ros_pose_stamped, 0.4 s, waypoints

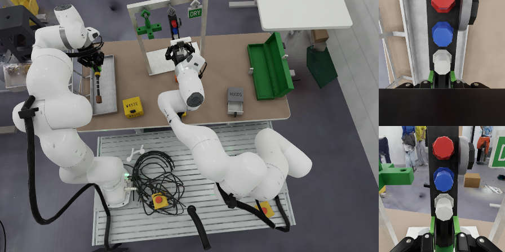R 523 5 326, 97 16 -17, 16 -99 0, 25. L 556 443 138, -17 -1 -99, 8 -100 -1, 25. Camera -182 3 1127, 34 -2 -94, -9 -100 -1
right_pose: {position: {x: 0.5231, y: 0.0053, z: 0.3257}, orientation: {x: -0.761, y: -0.061, z: -0.644, w: 0.053}}
right_gripper: {position: 0.0251}
left_pose: {position: {x: 0.5559, y: 0.4435, z: 0.1378}, orientation: {x: 0.995, y: 0.042, z: -0.086, w: 0.001}}
left_gripper: {position: 0.0247}

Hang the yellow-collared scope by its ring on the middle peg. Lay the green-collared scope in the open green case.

right_pose: {position: {x: 0.5178, y: 0.0052, z: 0.3223}, orientation: {x: -0.764, y: -0.061, z: -0.641, w: 0.054}}
right_gripper: {position: 0.0000}
left_pose: {position: {x: 0.5545, y: 0.4443, z: 0.1446}, orientation: {x: 0.995, y: 0.043, z: -0.086, w: -0.001}}
left_gripper: {position: 0.0000}
